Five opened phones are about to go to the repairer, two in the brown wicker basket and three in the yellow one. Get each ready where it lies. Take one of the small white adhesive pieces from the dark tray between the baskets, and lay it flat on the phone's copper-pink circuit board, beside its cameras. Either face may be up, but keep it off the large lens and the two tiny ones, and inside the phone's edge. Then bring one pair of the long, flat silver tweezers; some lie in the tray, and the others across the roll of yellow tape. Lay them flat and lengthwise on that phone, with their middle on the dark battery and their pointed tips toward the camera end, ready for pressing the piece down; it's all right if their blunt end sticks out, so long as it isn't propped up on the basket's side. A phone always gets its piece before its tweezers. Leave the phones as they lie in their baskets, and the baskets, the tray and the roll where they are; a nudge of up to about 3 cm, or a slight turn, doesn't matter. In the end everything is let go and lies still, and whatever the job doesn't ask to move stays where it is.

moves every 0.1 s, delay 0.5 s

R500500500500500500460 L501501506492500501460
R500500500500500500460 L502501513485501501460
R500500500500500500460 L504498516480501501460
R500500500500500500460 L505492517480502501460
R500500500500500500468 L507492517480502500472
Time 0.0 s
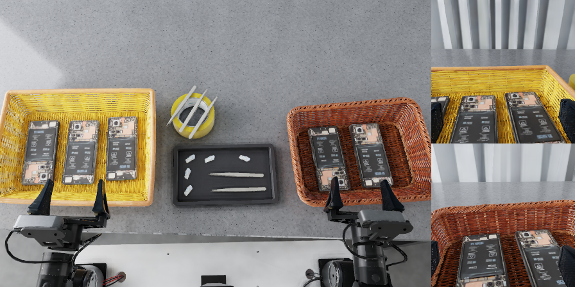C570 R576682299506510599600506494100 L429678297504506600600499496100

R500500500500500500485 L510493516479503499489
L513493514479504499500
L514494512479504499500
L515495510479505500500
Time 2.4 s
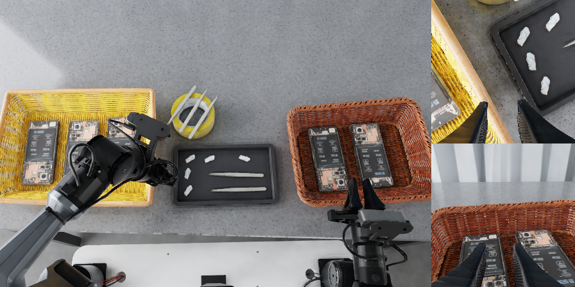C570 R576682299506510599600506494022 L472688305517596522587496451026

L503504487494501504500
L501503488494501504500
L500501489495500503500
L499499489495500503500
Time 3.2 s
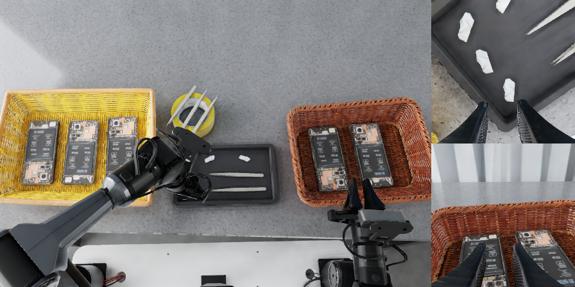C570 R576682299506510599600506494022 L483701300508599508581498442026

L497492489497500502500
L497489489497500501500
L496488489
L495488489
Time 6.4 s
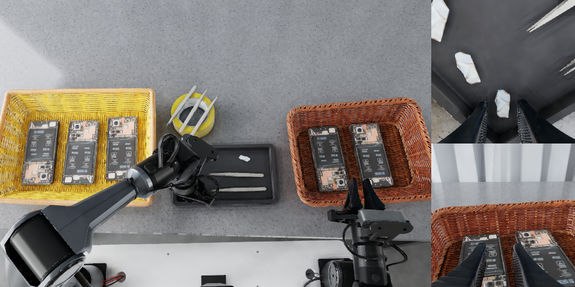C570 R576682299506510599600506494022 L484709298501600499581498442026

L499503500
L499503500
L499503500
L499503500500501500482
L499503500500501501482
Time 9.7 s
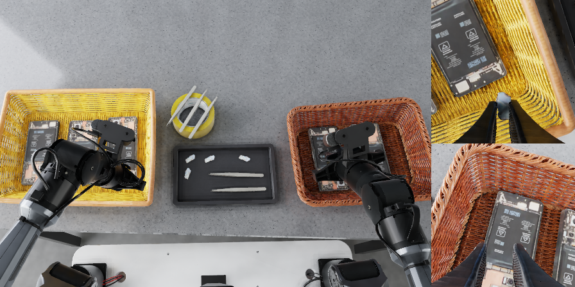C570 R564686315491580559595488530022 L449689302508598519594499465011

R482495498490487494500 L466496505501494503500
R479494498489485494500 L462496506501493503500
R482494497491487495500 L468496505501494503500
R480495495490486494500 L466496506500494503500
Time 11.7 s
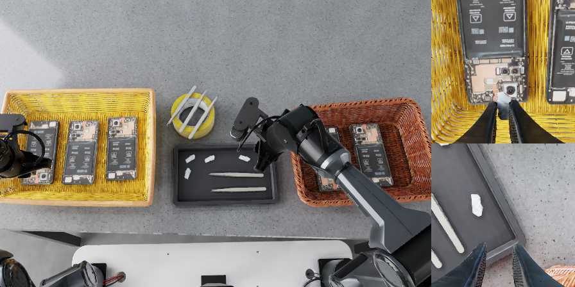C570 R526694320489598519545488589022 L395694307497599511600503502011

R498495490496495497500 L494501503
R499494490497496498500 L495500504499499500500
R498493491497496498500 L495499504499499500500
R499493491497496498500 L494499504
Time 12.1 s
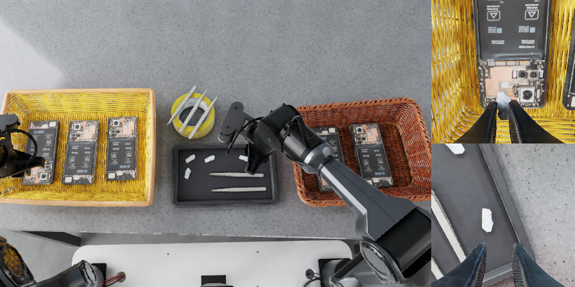C570 R523698320491599514540490591022 L393696307498600507600501503011

R499493491497496498500 L494499503500499500500
R500490491498497498500 L495497503
R501487492498498499500 L496495503
R502485492 L496494504
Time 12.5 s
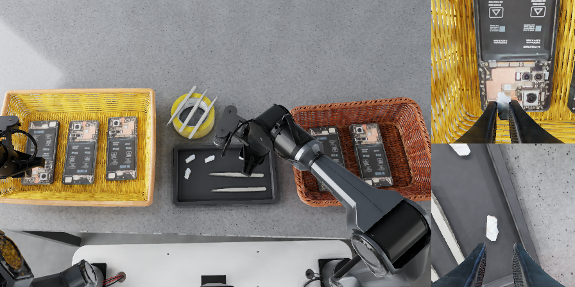C570 R521701320493599512537492593022 L392699307500600504600500503011

R503484492 L496494504
R503484492 L496494504
R503484491 L496493504
R504487491 L497495502
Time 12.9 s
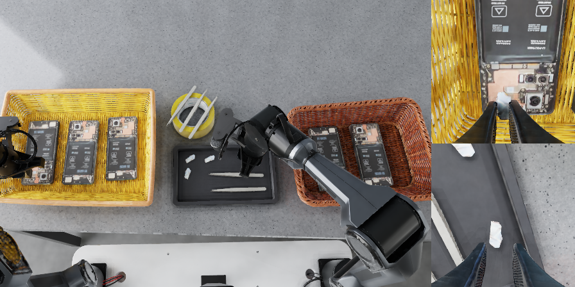C570 R520703319494599510535493593022 L392700307501600503600499504011

R504491491 L499497501
R503495494
R502498496
R501499498
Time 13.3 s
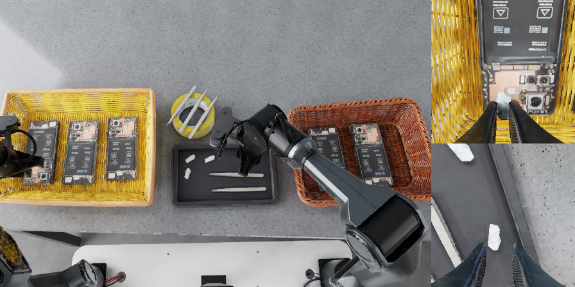C570 R520701320493599511535492593022 L391699307500600504600500504011

hold
hold
hold
hold
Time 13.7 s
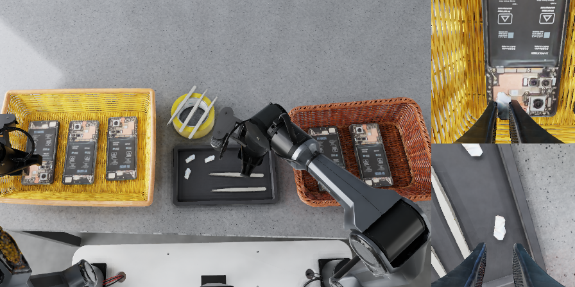C570 R521699318494599509534493594022 L390699308500600505600500504011

R498506501496500497500 L501503501497500499500
R496512502493500494500 L501506503495501498500
R496517501492500494500 L502509502495501497500
R498520499493500495500 L502510501496500498500
R500515499495500496500 L502508499497500499500
R501513499497501498500 L502506499
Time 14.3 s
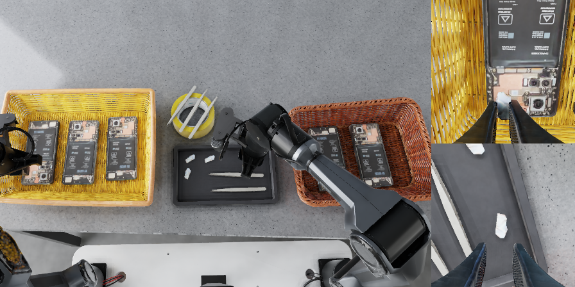C570 R521699318494599509534494594022 L390699308500600505600500504011

R501512499 L502506499
R502512498 L501506499
R502514498 L501507499
R502515499 L502508498
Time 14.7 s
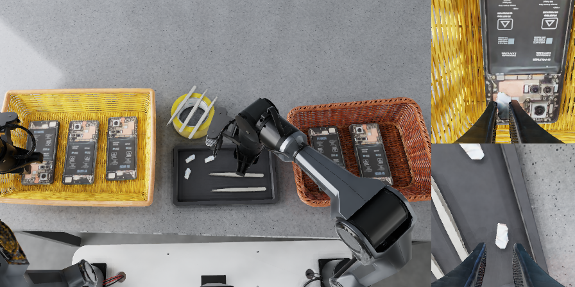C570 R519703318499600502533498594022 L390701309502600501600498504011

R502516499498501498500 L502509498
R502513499 L502508498
R502510498 L501506498
R502507499 L501505498
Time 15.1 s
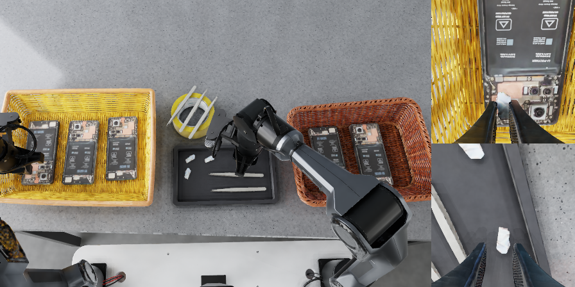C570 R519705318500600501533499594022 L391702309502600500600498504011

R502506499 L501505498
R502506499 L501504498
R502506499 L501502499
R502505499
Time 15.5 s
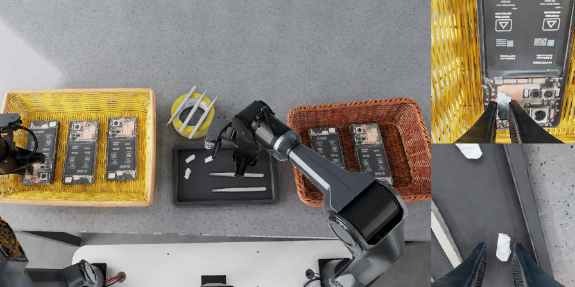C570 R519708318501600500533500594022 L391703309502600500600498504011

R501503499
hold
hold
hold
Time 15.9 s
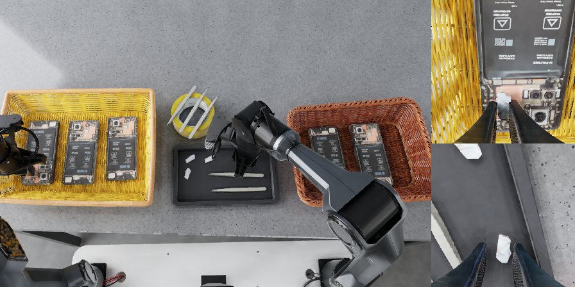C570 R519709318501600499533500594022 L391704309503600499600497504011

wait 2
R501501499500499500486 L500500500500500499510
R501501499500499500486 L500500500500500500510
R500501498499500500494 L500500500500500500507
R500501498
R500501498
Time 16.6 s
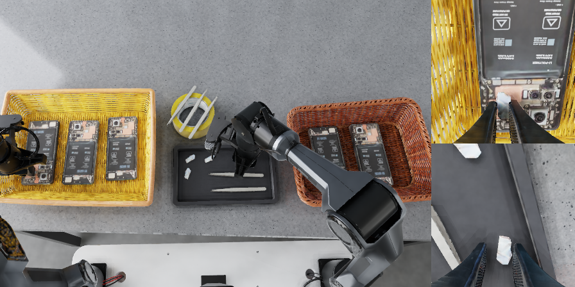C570 R519709318501600499534500594022 L391704309503600499600497504011

hold
R501484499503500503500 L501485501504501502500
R502467500506500505500 L502471502508501504500
R509453502510504507500 L512461507513503505500
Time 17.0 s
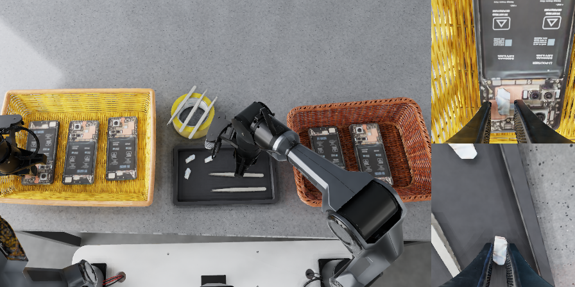C570 R519709319501600501534499594011 L391704309503600499600497504020

R515445506513507509500 L521457511515504505500
R526452508512511507500 L532465514513506502500
R535462511510515505500 L538475517510506498500
R535471511508515504500 L536482517507506497500
R537479512506516502500 L538487518505506496500
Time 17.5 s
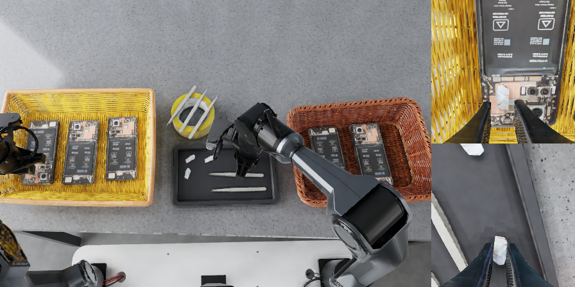C570 R520703317497600504534497594011 L392698310499600506600501503021

R540485513505517501500 L539490520505506496500
R540488514504517500500 L539492520504506495500
R541490514504517500500 L540493520503506495500
R542491514504518499500 L541495522502506495500
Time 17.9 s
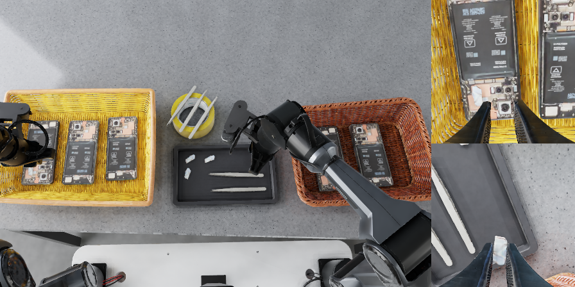C570 R528691318491599514546492589011 L402690314498599515600503495021

R541492513503517499500 L540496520502506496500
R542493514503517499500 L540497520502506496500
R543493513503517499500 L542496521502506496500
R542493513503517499500 L540496521502506496500
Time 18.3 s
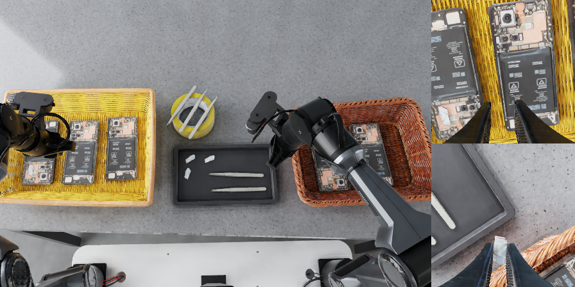C570 R540689321493598516560491579011 L414688319502598518599500486021

R543493513503517499500 L541495521502506496500
R544494513503518499500 L542495521503506497500
R542494512503517499500 L541495520503505497500
R543493512503517499500 L542495520503505497500
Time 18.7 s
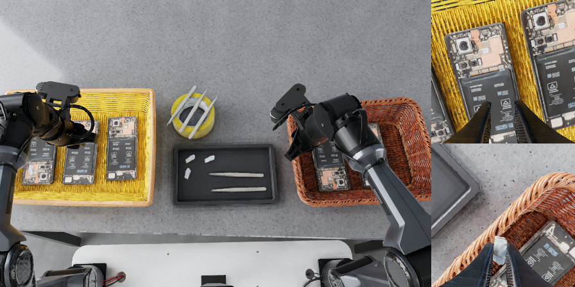C570 R552689324496598517573491567011 L426689325506598517598498478021

R545493513503517499500 L542494521504506497500
R543493514503516499500 L540493521504506497500
R544494515503517499500 L541492521505506497500
R545495515503517499500 L542492521505506497500
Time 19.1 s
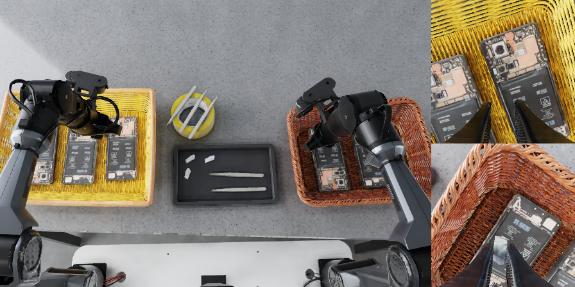C570 R562689326498598518583491555011 L437689330508598517596497471021

R543496514502517499500 L541491519505505497500
R544500514501517500500 L541491520506506498500
R543503514500516500500 L540491519507506498500
R540505512500515500500 L536490518507505498500
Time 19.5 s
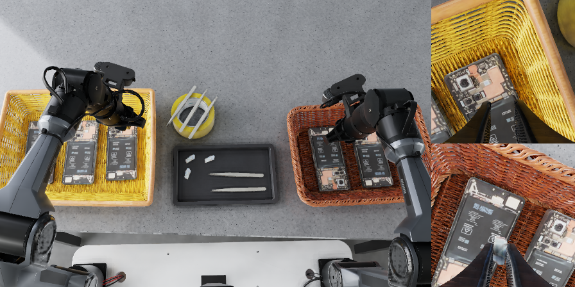C570 R576689328501598518592492537011 L451690337510598517593497463021

R529502510501511500500 L525489514506503498500
R521503508500508500500 L521489514506503498500
R516504508500506499500 L518489513506503498500
R514505508499505500500 L518490511506502498500
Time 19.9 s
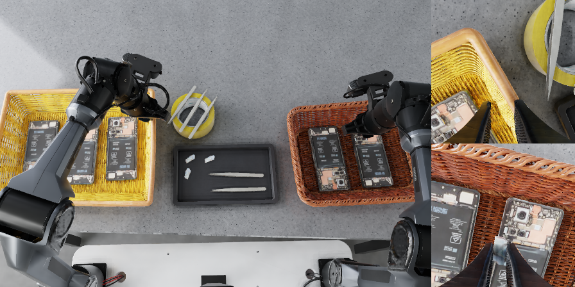C570 R589691331503599516598494521011 L464692342512598518590497456021

R513504508500504500500 L515489510505502498500
R513501508501504499500 L513488510506501498500
R511500508501504499500 L512486509506501497500
R510499508502504499500 L511486508506501497500
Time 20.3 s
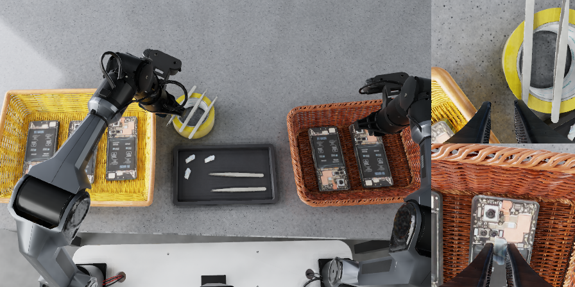C570 R595695332503599511599496512011 L472693346513597518588498452021

R511499508502504499500 L511485509506501497500
R511499508502504499500 L511485510506502498500
R510497508502503499500 L509484509506501498500
R509494508503503499500 L506483507506501497500
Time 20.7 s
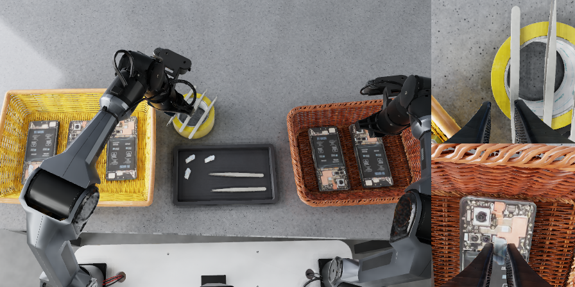C570 R596699332502600507599497510011 L476695347513598518587498450021

R508492508504502498500 L504483505505500497500
R508491508504502498500 L503483505505500497500
R507491507504502498500 L502482506506500498500
R507491508504502498500 L502482505506500498500
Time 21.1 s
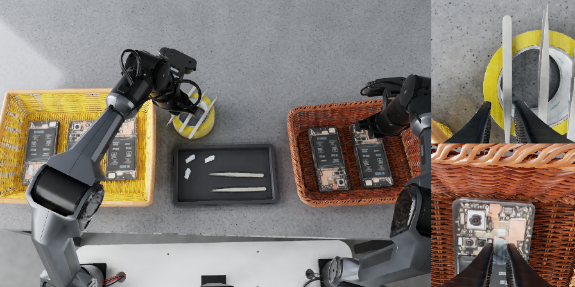C570 R597701332501600504600498509011 L478696348513597518586498448021

R506493506503502498500 L502484505505500498500
R505495504 L502486503504500498500
R503497502 L502491503503500498500
R502498501 L501495501
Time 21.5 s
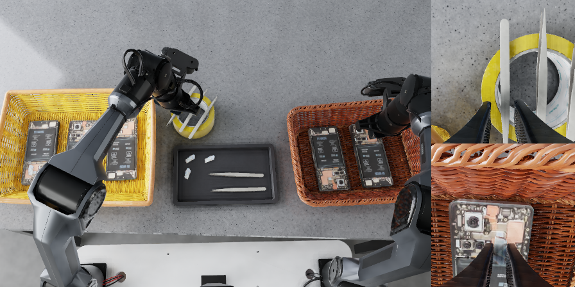C570 R598701333501600505600498508011 L479696349513597519586499448021

R502498500 L501498501
R502499500
hold
hold
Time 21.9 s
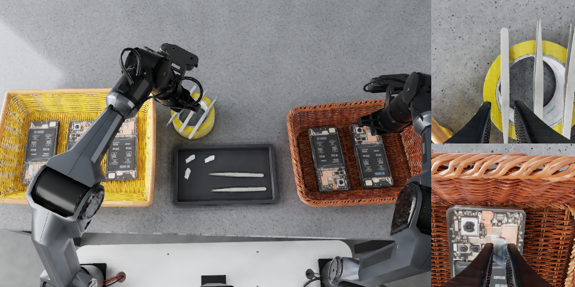C570 R598700334502600507600498506011 L479692349514597522585499448021

hold
hold
R501503498498499501500 L501506500498500501500
R502506496495499502500 L502511500496501502500
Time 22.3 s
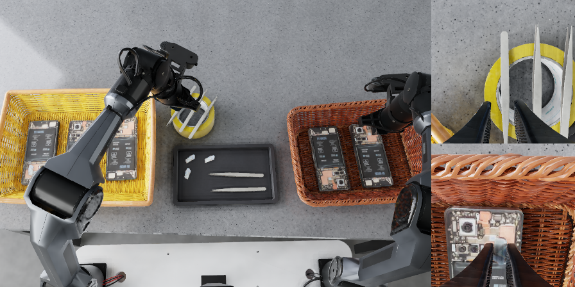C570 R599700334502600507600497506011 L479692350515596523586499448021

R502510496494498502500 L502515499495501503500
R500513495493498503500 L502517498494501503500
R499512494494498502500 L501514497495501503500
R498510494495499502500 L500512497496500502500
R497509494495499502500 L499512497496500502500
R497510494495499502500 L499513497496500502500
R497511494495499502500 L499515497496500502500
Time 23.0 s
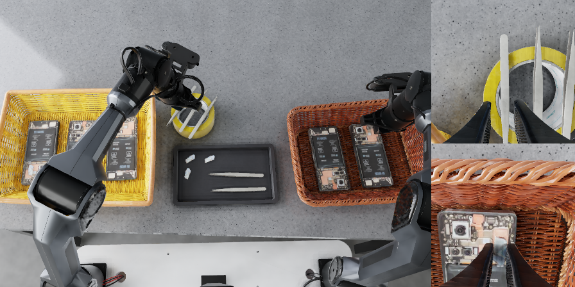C570 R600701335502600506600497506011 L480694350514597521585499448021

R497511495495499502500 L499514497497500502500
R497509495496499502500 L499511497497500502500
R497507495496499502500 L499509498
R498505495497499501500 L499508498
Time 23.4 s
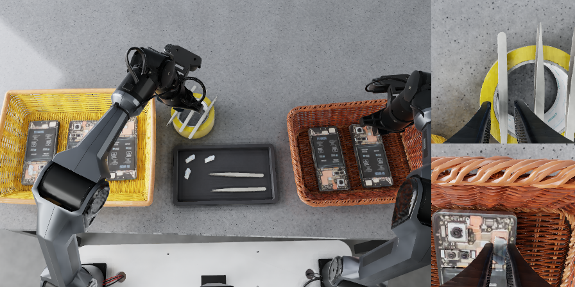C570 R601703335502600504600498507011 L480696350513597519585499448021

R498505495497499501500 L499507498
R497505495497499502500 L499506498
R497505495497499502500 L499505498
R498504495497499501500 L499503498
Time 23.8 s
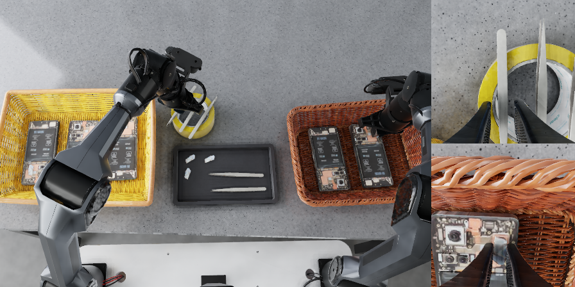C570 R600704335501600502600499507011 L480698350513598518585499448021

R498503496 L499502498
R497502496 L499502498
R498502497 L499502498
R498501498 L499502498
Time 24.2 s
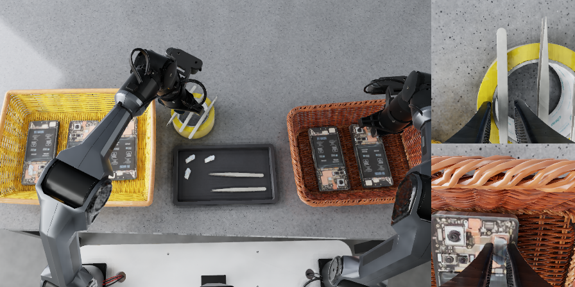C570 R601705335501600502600499507011 L480699350512598517585499448021

L499502498
L499502498
L499502498
L499502498
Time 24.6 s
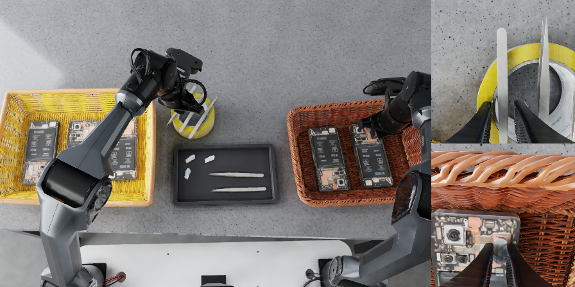C570 R600705334501600500600499507011 L480699350512598517585499448021

L499502499
L500501499
R500500499500500500510 L500501499499500500485
R500500499500500500510 L500501499500500500485
R500500500500500500507 L501501499500500500495
L502501499
L501501498
L501501498
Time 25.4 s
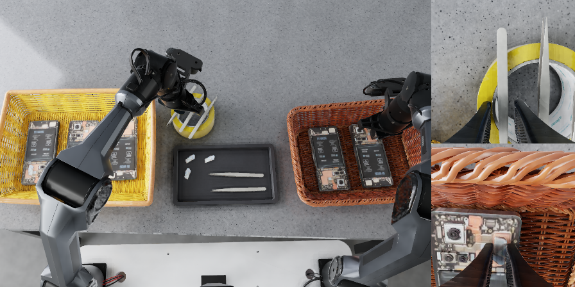C570 R600705334500600500600500508012 L480699350512598517585499448016

R498483500506499498500 L500488499502500498500
R496466499512498496500 L499475498505500496500
R485456497515492495500 L490466497507498496500
R475453497516487495500 L482457498509496495500
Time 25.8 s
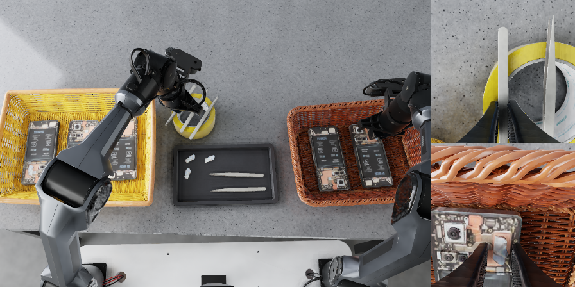C570 R600705333500600500600500508020 L479699350511598517585500448008

R466465495512482496500 L471460498508494495500
R462476493509480497500 L462467498506492497500
R471487495506484498500 L468477500505493498500
R470493495504484498500 L468483499504493498500
R467495495503483499500 L463486498504493499500
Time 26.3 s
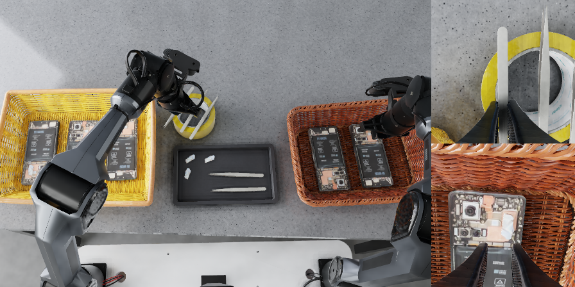C570 R596694330503599511599495513020 L478694347512597519585499448008

R470497497503485499500 L468487499504494499500
R469497496503484500500 L465488500504493499500
R465498495503483500500 L462489500504493499500
R469498497503485500500 L467491501503494500500
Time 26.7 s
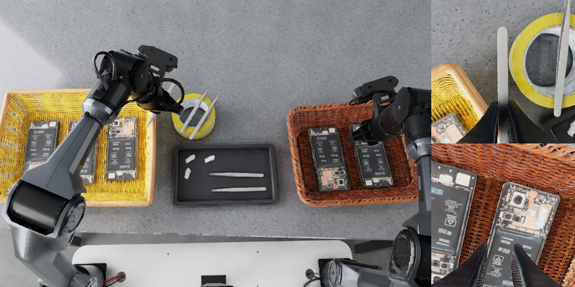C570 R586689325503599517594491532020 L467688344512597522589499455008

R467499496503484500500 L465491501503494500500
R464499495502483500500 L462492499503493500500
R468499497502485500500 L467493498503494500500
R466499496502484501500 L464494498503494500500
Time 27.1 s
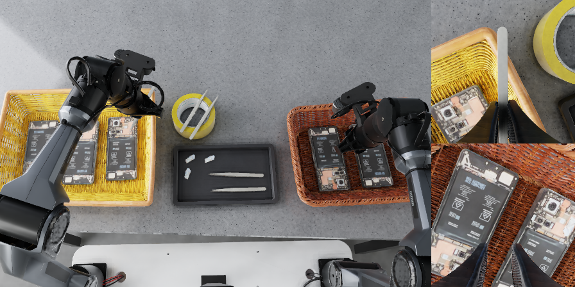C570 R576688321501598518587490549020 L456687340510597521593499463008

R463500494502483501500 L461494497503493500500
R468500496502485501500 L467494499503495500500
R466500495502484501500 L465494499503494500500
R463500494502483501500 L461495498503493500500
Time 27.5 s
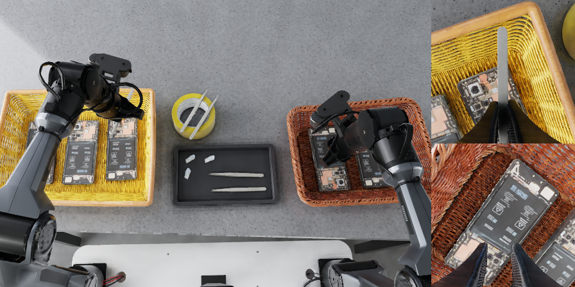C570 R566687317499598518576489564020 L444686338508597521596499470008

R466500495502485501500 L467496498503494500500
R465500495502485501500 L465496498503494500500
R462500494502483501500 L462496497503493500500
R466500496502485501500 L467496499503494500500
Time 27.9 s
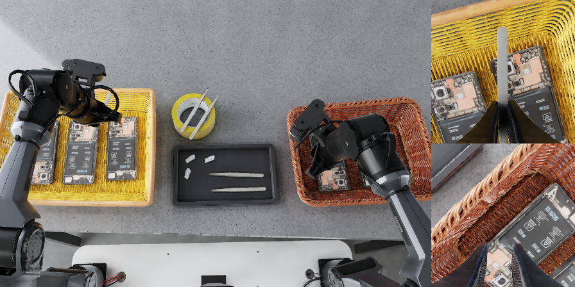C570 R556687313496598518563489576020 L433685335506597522597499477008

R464500495502484501500 L465497498503494500500
R460500494501483501500 L462498497502494500500
R464500497501485502500 L467498498502495500500
R461502497501484501500 L465503497501494500500
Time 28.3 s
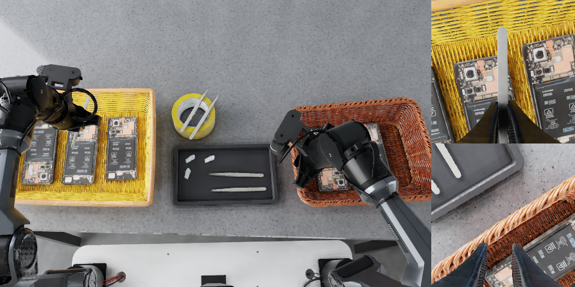C570 R546687309493598517548488587020 L422685331504598522599499485008

R457504495500483500500 L464507496500493499500
R462504497500485500500 L470507498500495499500
R464509497499486499500 L473512500500496499500
R465513496498487498500 L478518502500497500500
